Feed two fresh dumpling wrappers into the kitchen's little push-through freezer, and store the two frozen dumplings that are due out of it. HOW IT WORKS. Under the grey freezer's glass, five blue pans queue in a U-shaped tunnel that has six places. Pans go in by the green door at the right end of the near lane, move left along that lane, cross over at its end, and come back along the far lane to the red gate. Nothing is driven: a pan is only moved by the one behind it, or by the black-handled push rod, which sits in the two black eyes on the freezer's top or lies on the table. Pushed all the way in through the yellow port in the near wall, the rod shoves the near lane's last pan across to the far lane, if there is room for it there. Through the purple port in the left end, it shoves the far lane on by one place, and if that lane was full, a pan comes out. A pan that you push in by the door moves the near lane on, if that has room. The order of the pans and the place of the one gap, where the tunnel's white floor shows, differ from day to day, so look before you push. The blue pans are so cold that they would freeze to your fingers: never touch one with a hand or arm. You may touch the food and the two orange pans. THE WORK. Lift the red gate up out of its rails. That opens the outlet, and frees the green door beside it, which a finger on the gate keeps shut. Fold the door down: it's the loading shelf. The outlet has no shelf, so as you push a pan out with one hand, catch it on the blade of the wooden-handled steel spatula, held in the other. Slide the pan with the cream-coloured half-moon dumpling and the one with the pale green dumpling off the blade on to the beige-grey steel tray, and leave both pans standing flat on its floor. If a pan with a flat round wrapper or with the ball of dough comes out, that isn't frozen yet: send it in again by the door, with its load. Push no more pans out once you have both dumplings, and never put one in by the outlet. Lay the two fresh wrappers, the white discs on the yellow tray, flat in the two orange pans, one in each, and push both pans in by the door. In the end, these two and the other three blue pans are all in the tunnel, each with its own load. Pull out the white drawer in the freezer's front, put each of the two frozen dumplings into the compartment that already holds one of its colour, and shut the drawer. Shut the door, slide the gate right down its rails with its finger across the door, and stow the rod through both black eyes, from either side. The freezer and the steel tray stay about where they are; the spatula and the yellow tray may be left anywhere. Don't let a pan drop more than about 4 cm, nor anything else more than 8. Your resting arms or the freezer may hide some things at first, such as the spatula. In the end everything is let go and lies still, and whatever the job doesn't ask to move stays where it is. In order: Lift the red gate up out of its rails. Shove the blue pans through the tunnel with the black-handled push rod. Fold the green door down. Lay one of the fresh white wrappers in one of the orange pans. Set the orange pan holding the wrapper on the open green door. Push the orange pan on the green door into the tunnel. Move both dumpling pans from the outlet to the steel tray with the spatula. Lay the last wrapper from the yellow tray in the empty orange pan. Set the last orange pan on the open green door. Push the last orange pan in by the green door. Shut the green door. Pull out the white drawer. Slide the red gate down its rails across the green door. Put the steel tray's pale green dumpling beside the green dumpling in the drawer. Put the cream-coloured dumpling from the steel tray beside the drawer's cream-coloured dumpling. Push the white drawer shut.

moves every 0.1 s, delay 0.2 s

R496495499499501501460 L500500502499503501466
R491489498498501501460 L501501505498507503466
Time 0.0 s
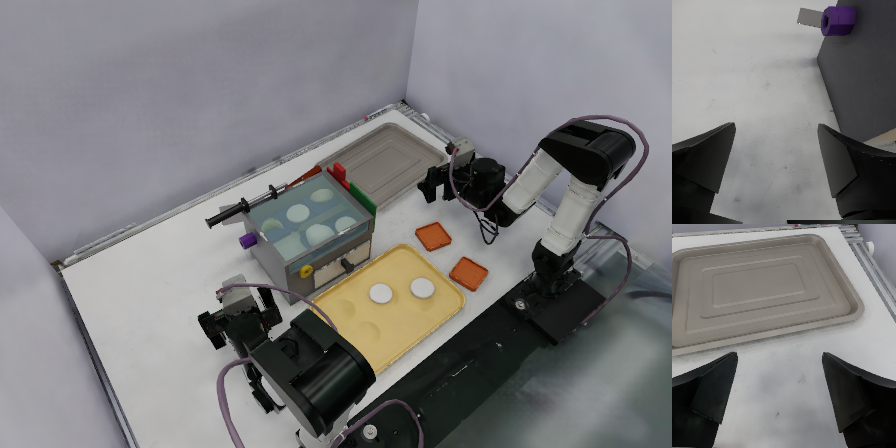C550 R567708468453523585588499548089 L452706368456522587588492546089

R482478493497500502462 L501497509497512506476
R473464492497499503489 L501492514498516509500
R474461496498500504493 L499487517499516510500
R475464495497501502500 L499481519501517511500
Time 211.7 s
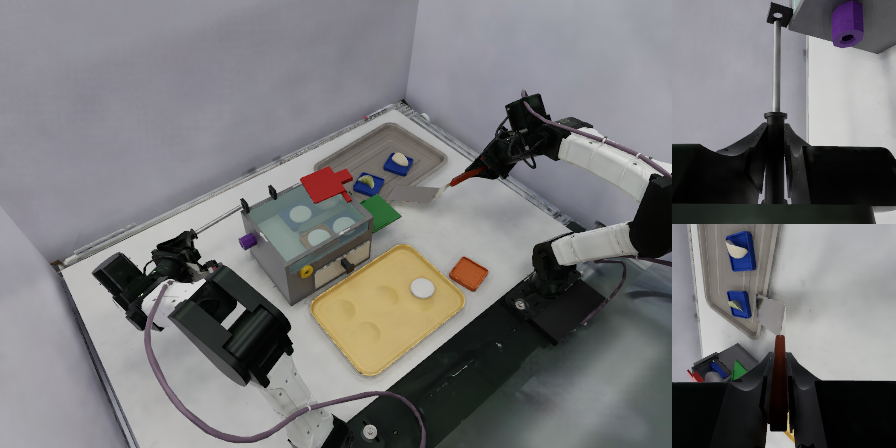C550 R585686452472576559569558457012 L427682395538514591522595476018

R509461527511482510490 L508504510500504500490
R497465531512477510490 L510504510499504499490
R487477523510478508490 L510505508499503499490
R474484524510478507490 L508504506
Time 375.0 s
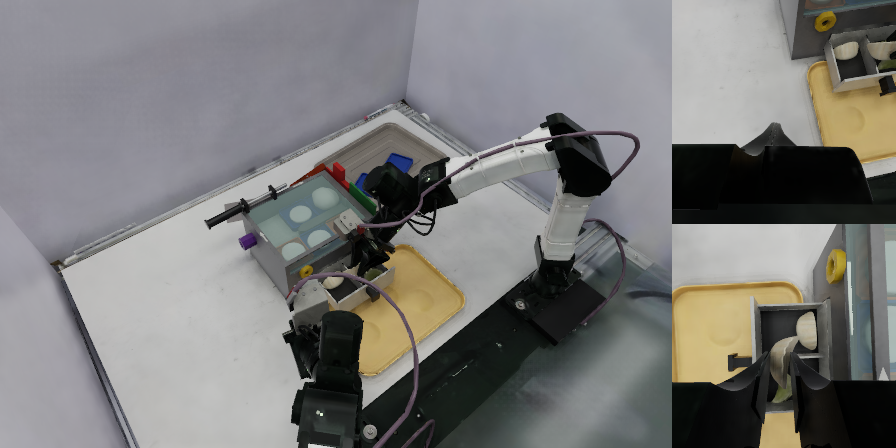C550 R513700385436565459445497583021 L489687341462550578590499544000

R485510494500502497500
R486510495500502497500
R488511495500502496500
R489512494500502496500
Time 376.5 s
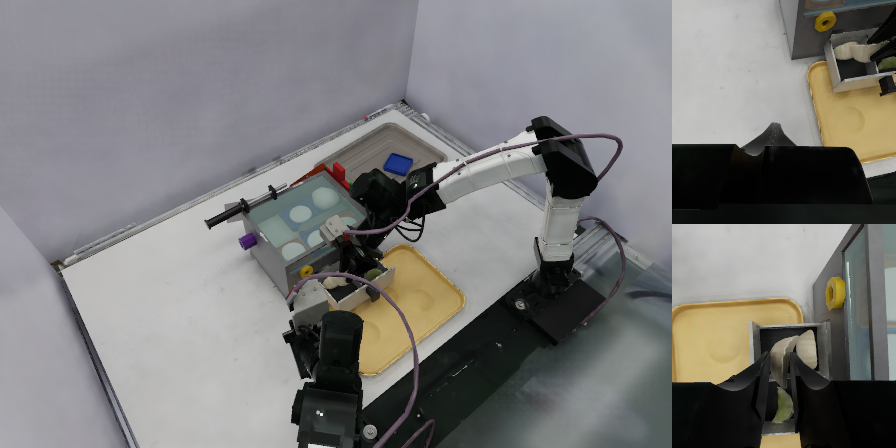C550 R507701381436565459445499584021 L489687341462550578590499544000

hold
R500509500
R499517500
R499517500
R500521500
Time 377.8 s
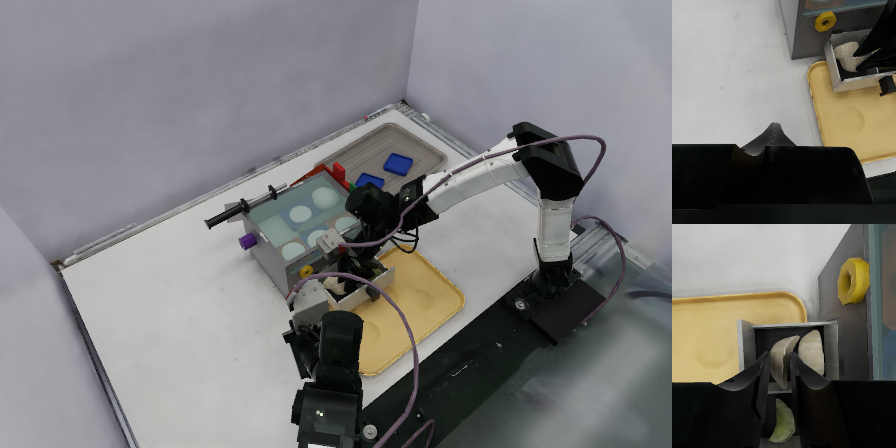C550 R507710381438566459445500584021 L489687341462550578590499544000

R506507499
R506507499
R506507499
R506507499
R505506499
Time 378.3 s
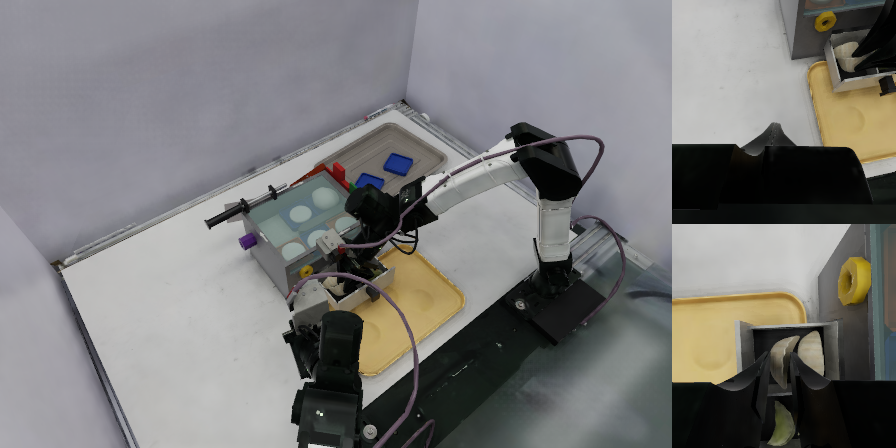C550 R506711381437566459445500584021 L489687341462550578590499544000

R502502499
hold
hold
hold
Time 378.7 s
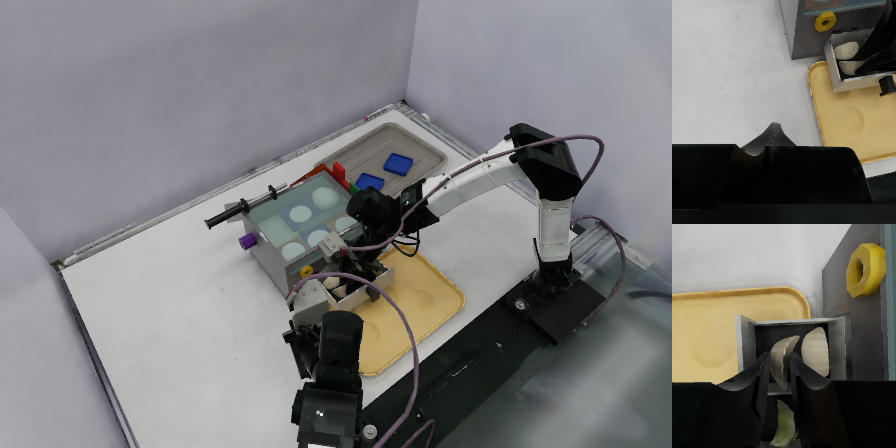C550 R508712381438567459445500584021 L489687341462550578590499544000

R501500500501500501514
R501500500501500501514
R501500500501500500512
R506502496
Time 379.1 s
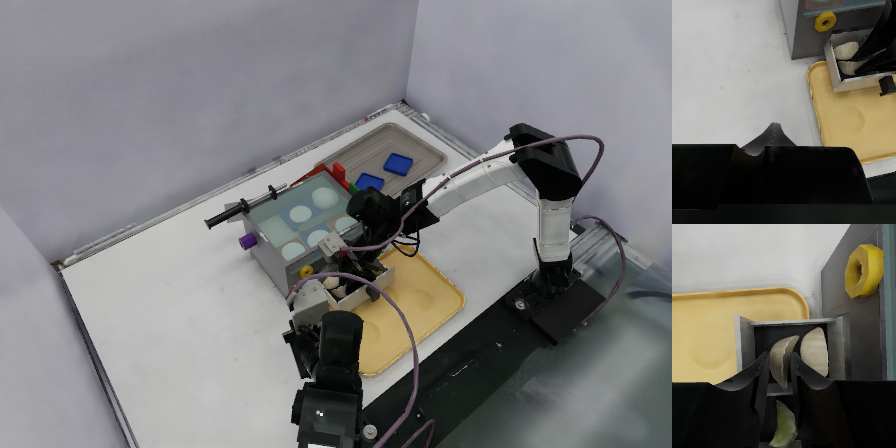C550 R507712382437566460446499584027 L489687341462550578590499544000

R506502496499499497500
R506502496499499497500
R507502496499499497500
R507493496499499497500
R507484496499500497500
R508470496499500497500 L504503505501499499500
R508455496499500497500 L507506509502498499500
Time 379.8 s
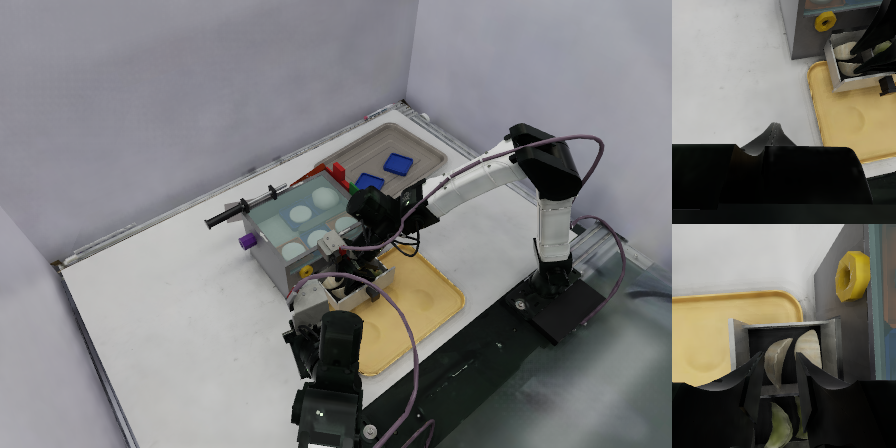C550 R506712382436566461446497584033 L489687341462550578590499544000

R505453496 L507507510502497500500
R514459504500505498500 L513516516503496500500
R528470512501510495500 L517521521504494501500
R536481516501513492500 L519522522504493501500
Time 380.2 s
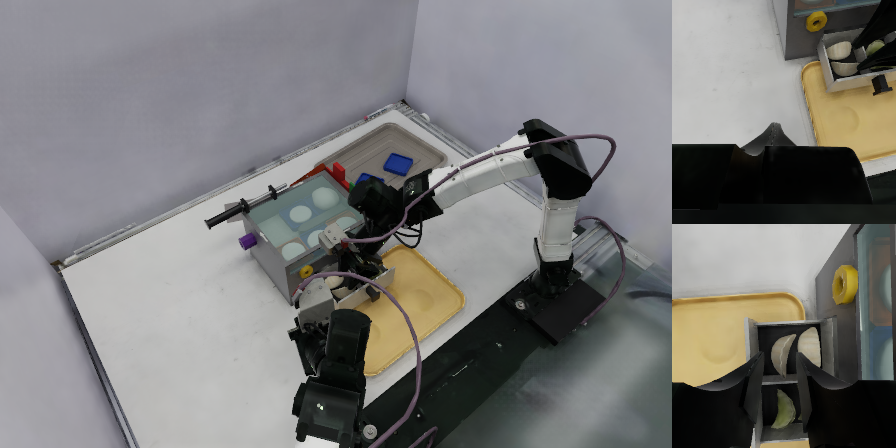C550 R508704381437567461445498584034 L492688343463549579590498543000

R543489520501515492500 L520521525506492500500
R546495523501515492500 L519518527508490500500
R549499527500516492500 L522519529510491499500
R535499522500513494500 L516512522509492499500
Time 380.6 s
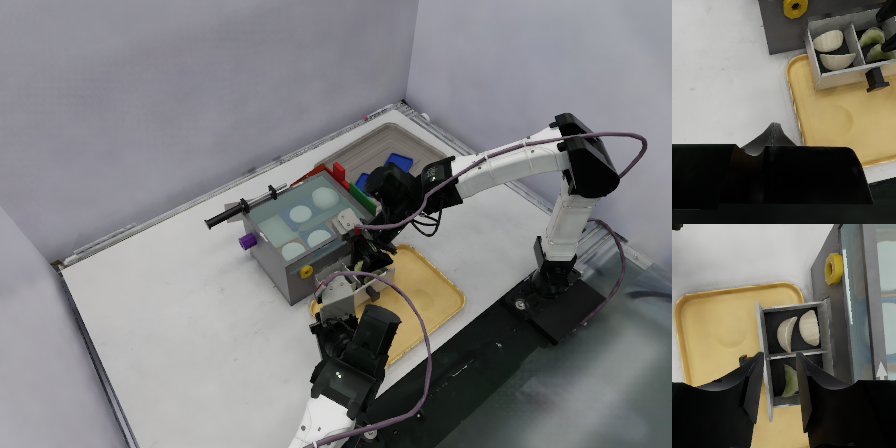C550 R516696384435568467452497588034 L499696349462550578590502543000

R533494519499509496500 L518509524511493498500
R533492517499506497500 L520506526512493497500
R541492519498505496500 L526509530512494497500
R533491515498503497500 L520510523509495499500
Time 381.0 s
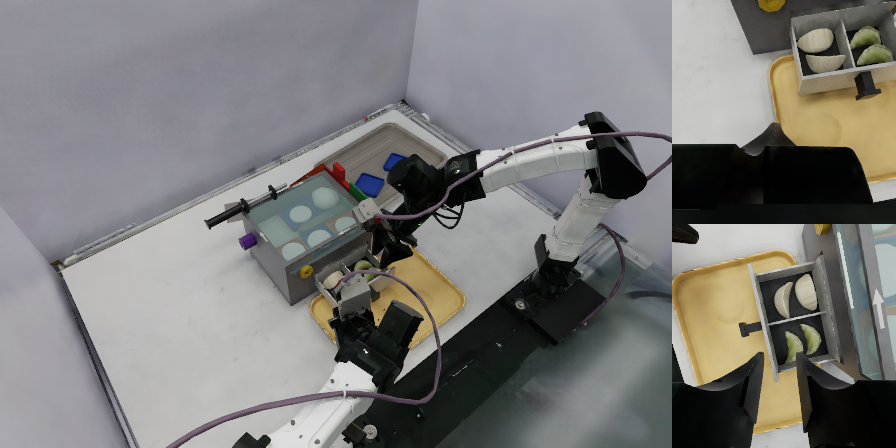C550 R526695389434571474461498592034 L506702356459547578589502546000

R533489514497502498500 L519507522509495498500
R535491516496502498500 L520500524512495496500
R542492520496503497500 L523502526511495497500
R544489523496503498500 L517503527507497499500
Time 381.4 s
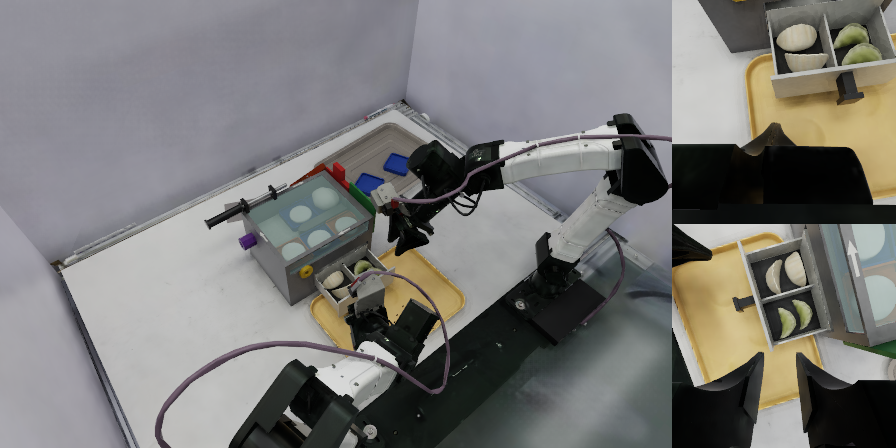C550 R534691395432570477467498594034 L512709362456545578587502548000

R540489520496502499500 L511499526506499498500
R537493516496501499500 L504496524505500498500
R528499508496499498500 L501494519504500499500
R524502505496499498500 L500496514502501500500
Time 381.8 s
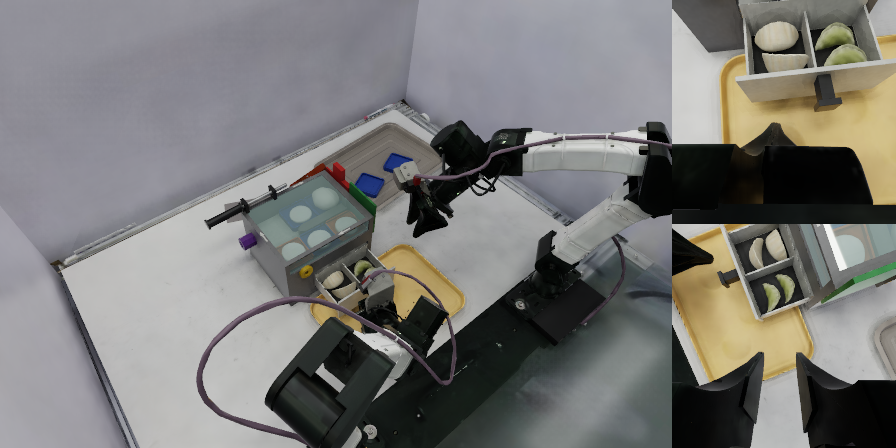C550 R545686405429568482474499597034 L516713368455543578587500550000

R520503504497499498500 L499497510500502501500
R519503505497500499500 L498498508
R517501504498500500500 L497499506
R514500502 L498500504
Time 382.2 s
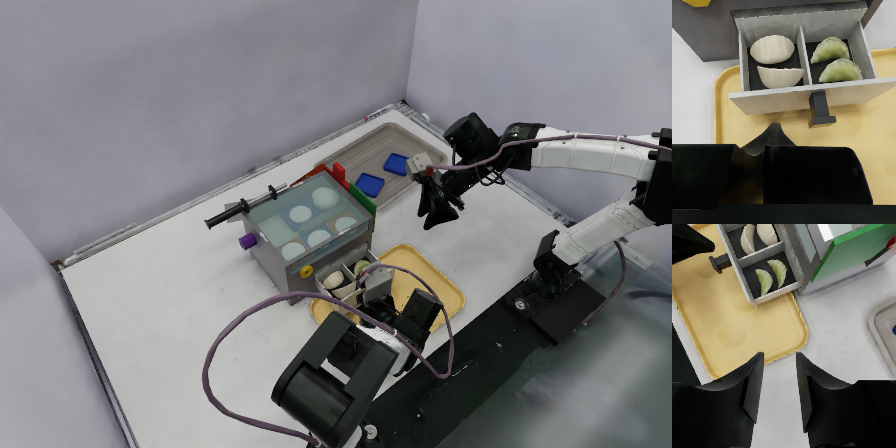C550 R550686409429568483477500597034 L516712371455542579587499550000

R512500502498499500500 L498499502500500501500
R510501502498500500500 L498498500
R509501502498500501500 L497498499500499502500
R506501501498500500500 L497498499
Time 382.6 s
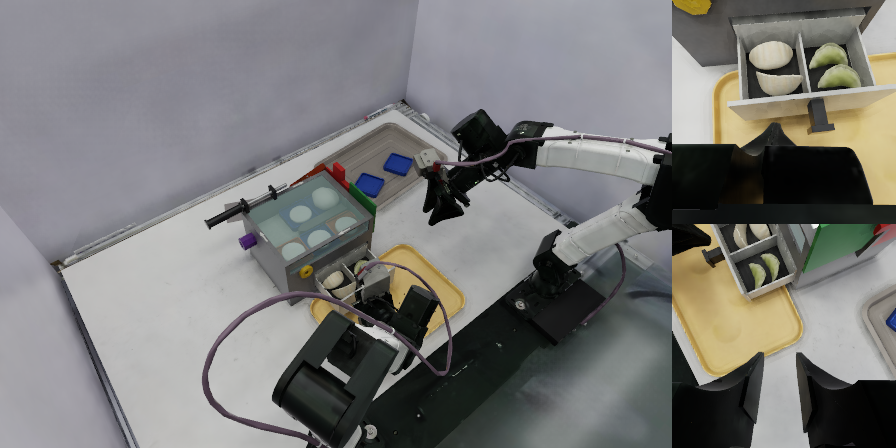C550 R553685412427567485479498598034 L515712372456542579587498549000

R503499502498501500500 L497498499
L497498499
L497498499
L497498499
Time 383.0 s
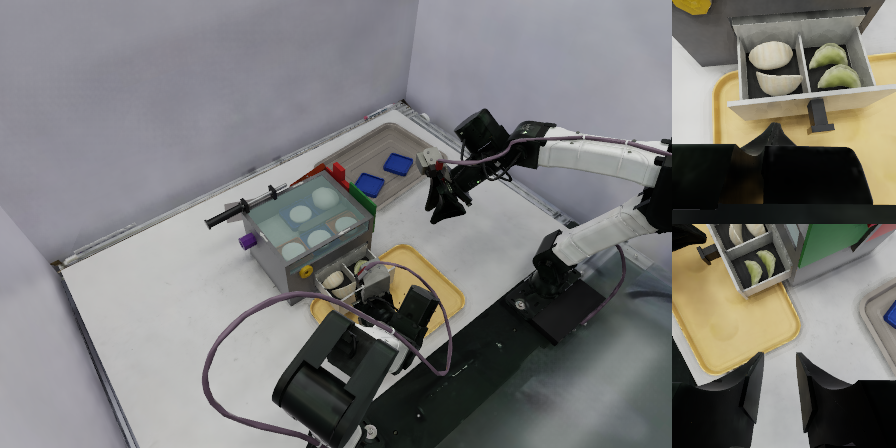C550 R554685413427567487480498598034 L515712372456542579587498549000

L497498499
L497498499
L497498499
R500499498 L497498500
R500499498 L498498500
R499498499 L498498500
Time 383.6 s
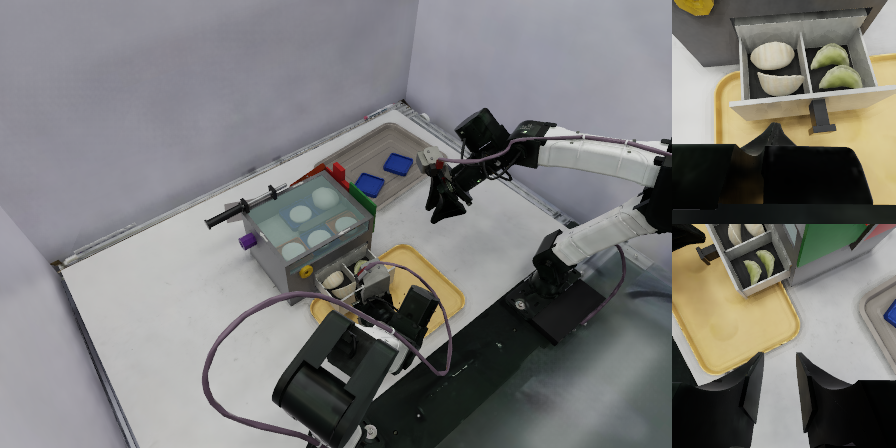C550 R555685413427567486481499598034 L515712372455541579587499550000

R499498500 L499498500
R499498500 L498499500
R499498500 L499498500
R499498500 L498498500
R499497500 L499498500
R499498500 L498498500
R499497500 L499499500
R499497500 L496500506
R499498500 L493500512499501501500
R499497500 L487498523500501500500
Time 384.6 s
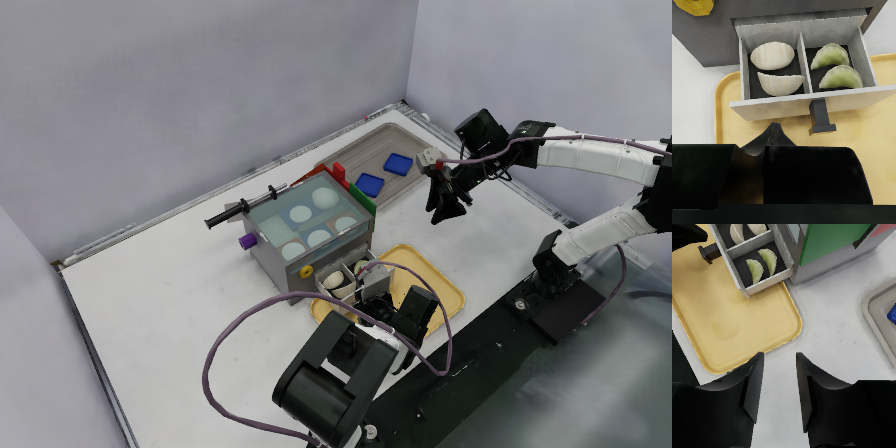C550 R555686413427567486481500598034 L515712372455541579587499550000

R499497500 L486495532501503499500
R499497500 L488494538503504498500
R499497500 L488492541503505498500
R499497500 L489492540504505499500
